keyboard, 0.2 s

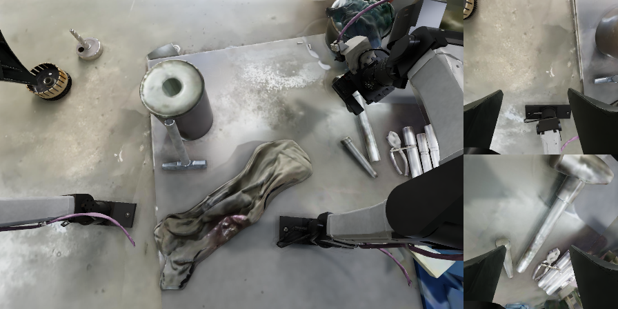R 348 501 278, 10 94 33, 77 -29 57, 85. L -459 326 241, 3 90 44, 100 0 -6, 87. Camera 630, -3 97 23, 100 3 0

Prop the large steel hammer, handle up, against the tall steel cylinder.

R> d12 f7 w8 i1 e9 j3
